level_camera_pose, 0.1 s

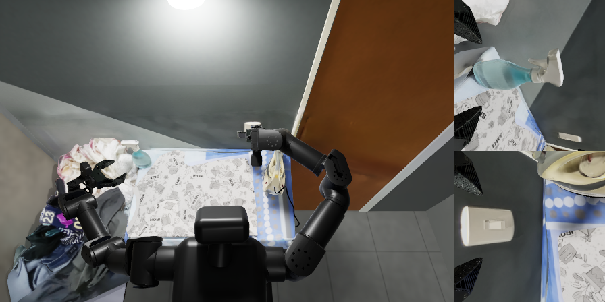R 107 1119 771, 0 78 63, -100 0 0, 95. L -536 1227 654, 63 37 69, 74 -1 -67, 95. Camera 1332, -1 86 51, 100 2 0
R527780443500578563400500500095 L366807413563537569574499433095

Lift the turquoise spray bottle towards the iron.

R527780443500578563400500500094 L366807414562537569574500433095
